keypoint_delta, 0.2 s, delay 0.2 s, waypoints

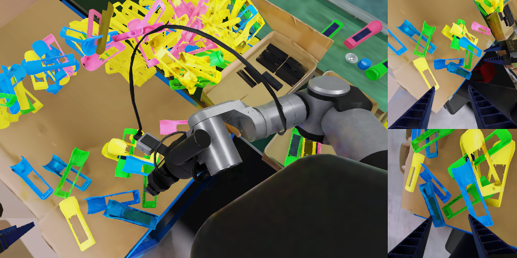R -111 708 112, -58 81 -11, 46 43 77, 67. L -358 567 -7, 36 79 49, 88 -47 11, 58. Camera 878, 0 94 35, 100 0 0

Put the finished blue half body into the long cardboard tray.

R459529434525522490473480533 L503495489510490501503497507
